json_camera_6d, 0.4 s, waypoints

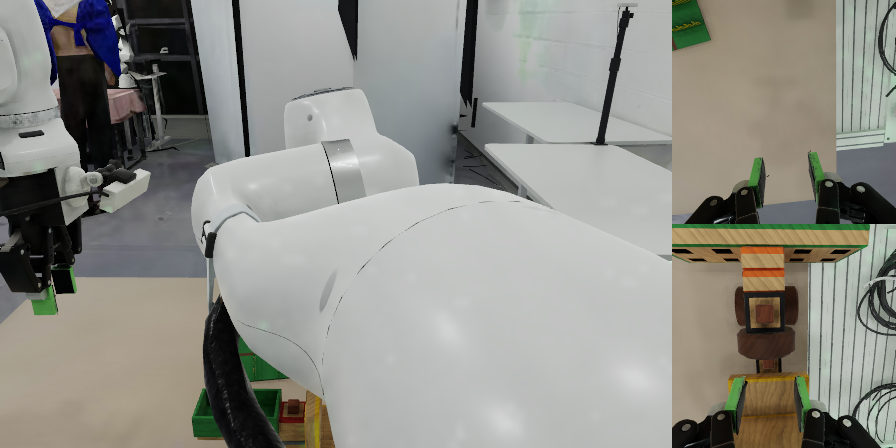R 43 199 596, 18 92 34, -4 36 -93, 41. L -328 85 607, 0 93 36, 1 36 -93, 40. Camera 528, 0 -93 -36
{"right": {"position": [0.043, 0.199, 0.596], "rotation": [0.983, -0.157, -0.100, -0.038, 0.356, -0.934], "gripper": 0.041}, "left": {"position": [-0.328, 0.085, 0.607], "rotation": [1.000, -0.005, 0.005, 0.006, 0.365, -0.931], "gripper": 0.040}}

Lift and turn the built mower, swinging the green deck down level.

{"right": {"position": [0.037, 0.221, 0.607], "rotation": [0.970, -0.227, -0.082, 0.006, 0.366, -0.931], "gripper": 0.041}, "left": {"position": [-0.329, 0.085, 0.606], "rotation": [1.000, 0.003, 0.004, 0.002, 0.367, -0.930], "gripper": 0.040}}
